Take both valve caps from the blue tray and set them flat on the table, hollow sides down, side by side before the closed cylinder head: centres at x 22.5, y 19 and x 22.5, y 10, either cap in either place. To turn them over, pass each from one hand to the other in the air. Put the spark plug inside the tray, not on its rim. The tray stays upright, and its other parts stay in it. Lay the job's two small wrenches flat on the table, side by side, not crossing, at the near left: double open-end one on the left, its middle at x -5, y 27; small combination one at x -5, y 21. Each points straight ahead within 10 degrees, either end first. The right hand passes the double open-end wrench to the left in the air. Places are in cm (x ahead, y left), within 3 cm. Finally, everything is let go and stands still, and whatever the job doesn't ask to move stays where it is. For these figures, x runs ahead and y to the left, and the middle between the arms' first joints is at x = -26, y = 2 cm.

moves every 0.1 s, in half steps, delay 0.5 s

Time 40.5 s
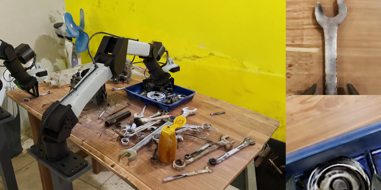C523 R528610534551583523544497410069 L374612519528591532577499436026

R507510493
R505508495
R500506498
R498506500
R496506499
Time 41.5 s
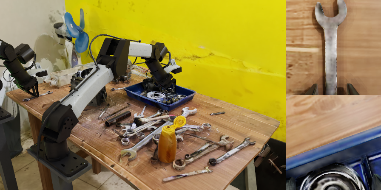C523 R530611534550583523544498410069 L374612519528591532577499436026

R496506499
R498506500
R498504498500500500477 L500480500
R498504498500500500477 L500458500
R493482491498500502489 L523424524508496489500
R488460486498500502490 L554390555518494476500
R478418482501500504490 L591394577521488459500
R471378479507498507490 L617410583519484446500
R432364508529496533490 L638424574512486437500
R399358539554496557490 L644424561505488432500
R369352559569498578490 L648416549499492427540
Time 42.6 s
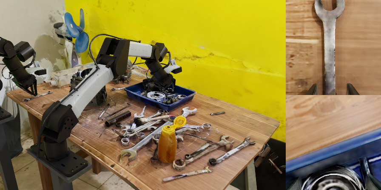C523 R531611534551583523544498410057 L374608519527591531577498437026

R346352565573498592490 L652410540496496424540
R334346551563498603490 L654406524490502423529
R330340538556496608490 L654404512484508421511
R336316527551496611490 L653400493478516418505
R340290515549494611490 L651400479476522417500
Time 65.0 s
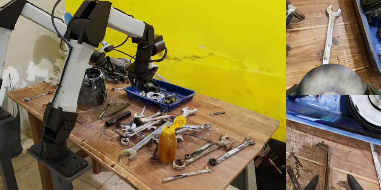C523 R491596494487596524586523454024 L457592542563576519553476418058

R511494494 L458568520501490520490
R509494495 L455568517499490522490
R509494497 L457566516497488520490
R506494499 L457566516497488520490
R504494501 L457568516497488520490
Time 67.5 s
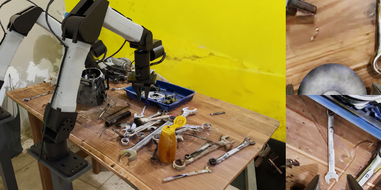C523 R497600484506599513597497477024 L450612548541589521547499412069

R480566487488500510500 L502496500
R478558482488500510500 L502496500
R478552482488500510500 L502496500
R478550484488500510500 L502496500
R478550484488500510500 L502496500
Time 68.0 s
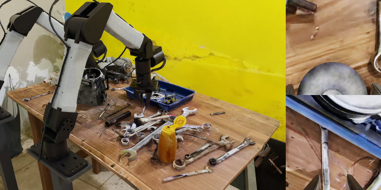C523 R498607485508598515597496477024 L450613548541589521547499412069

R478550484488500510500 L502496500
R482542485491500509500 L502496500
R489524492 L502496500
R496508499 L502496500
R498506500 L502496500
R498506500 L502496500
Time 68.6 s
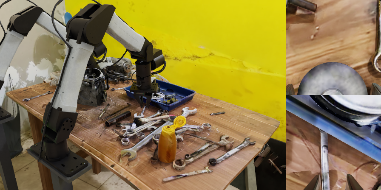C523 R498611485506599513597497477024 L450613548541589521547499412069

R498506500 L502496500
R498506500
R498506500 L502496500
R498506500
R498506500
R498506500 L502498500
R498506500 L502498500
R498506500
R498506500500502500477 L502476502
R498504500500502500477 L502456502
R485488492498500502494 L484416510503494496500
R476470486498500502494 L465382517505488493500
R461438480500500500494 L427368537507476491500
R449408476 L398374557507466491500
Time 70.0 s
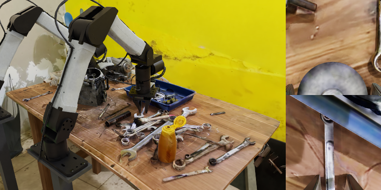C523 R497614483504599511597499477015 L449613548540589521547499412069

R437372504505504495494 L375394572507460495500
R424352531507510493494 L367418574502458498500
R408348557507516493494 L366432570500460502500
R408342573512522490494 L366430566500460500500
R397352575514528488494 L369414561505462497500
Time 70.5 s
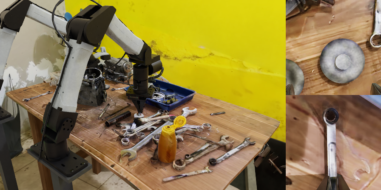C523 R494614481501600508597501477007 L443600548538590521551498414069

R388362572512532488494 L366402552509462495500
R375382574512536490494 L371406538509464497500
R370400579512538490494 L378416528507466497500
R366440580509540493494 L406438516506474499500
R362470578505542493494 L432454510504480499500
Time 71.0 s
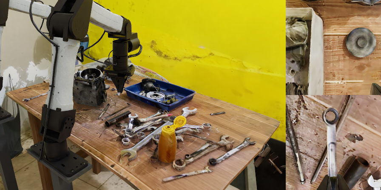C523 R473593484498600502597503476007 L415582563530590531574498433069

R358488569507542493494 L465472505504490499500
R354494564509540493494 L485484506504494499500
R356514550511538494494 L495490503
R360532543511536494494 L497492504
R372564531511534494494 L497492504
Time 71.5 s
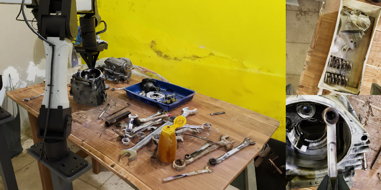C523 R441574501503600503593499463007 L386564570521589540589499455069

R382582532513532496494 L497492504
R401602513511528496494 L497492504
R415622497505526495494 L498494502
R447616488501520492494 L500494502
R472602487501516492494 L500496502
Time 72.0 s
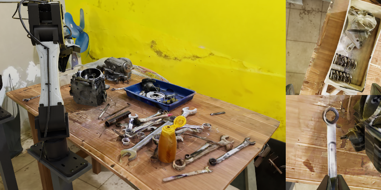C523 R408582510507600502586495449007 L384562571520589541591498458069

R495566495503512494494
R504540501503508494494
R507514505505504495494
R507502507505502495494
R509496507505502495494
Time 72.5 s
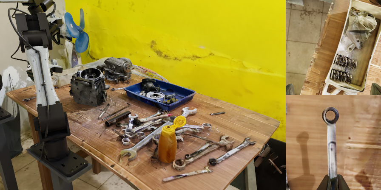C523 R386606512507600506580498439007 L383561571520589542591499458069

R509494507
R509494507
R507494507
R505494507503500496520
R503494505502500498520
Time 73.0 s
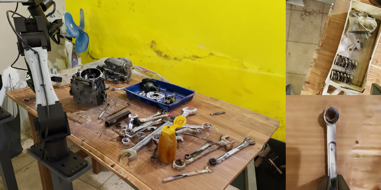C523 R385614511509599505577497437007 L383561571520588542591499459069

R501472504504500499514
R499452504507500497500
R499414508511500494500
R494376515519500495500
R486370522525500498500
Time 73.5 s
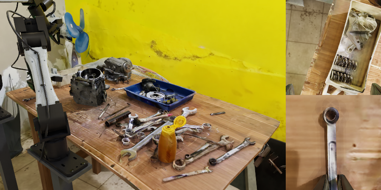C523 R386614511510599506577496436018 L383561571520588542591499459069

R487376518524498500500
R490406515520500501500
R492432513516500502500
R493450509512500504500
R493454507509500505500
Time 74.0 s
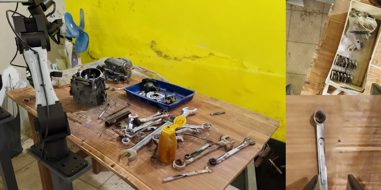C523 R388607510517598506576491436025 L383561571520588542591499459069

R491454507509498505500
R491456507509498505500
R493462505509498505500
R495470503508498503500
R496482501
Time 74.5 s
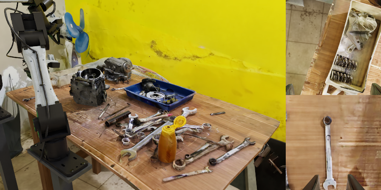C523 R388599512519598511576492436025 L383561571520588542591499459069

R498496500
R500504498
R500504498
R502504498
R502504498
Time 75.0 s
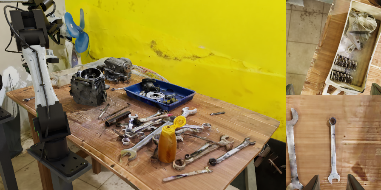C523 R387594512517597515576497436025 L383561571520588542591499459069

R502504498
R502504498
R502504498
R502504498
R502504498
R502504498
R502504498
R500504498
R500504498
R500504498
R500504498
R502504498
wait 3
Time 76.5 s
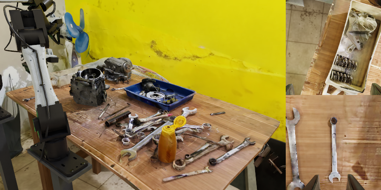C523 R386593512517597516577497436025 L383561571520588542591499459069

done
